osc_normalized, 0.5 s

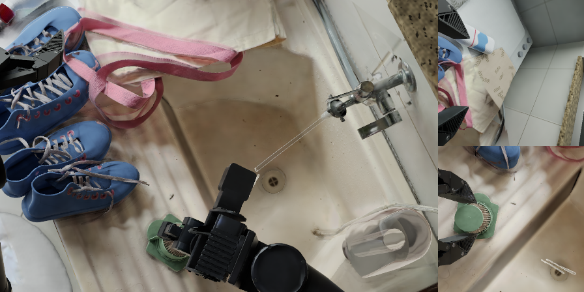R 208 89 248, 2 29 -96, -26 -92 -29, 52. L 476 331 545, 77 -24 -60, -29 -96 1, 103. Camera 166 17 1438, 18 3 -98, 15 -99 0

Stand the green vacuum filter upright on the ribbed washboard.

[0.006, -0.003, 0.014, 0.001, 0.009, -0.004, -0.52, 0.000, 0.000, 0.000, 0.000, 0.000, 0.000, -1.00]
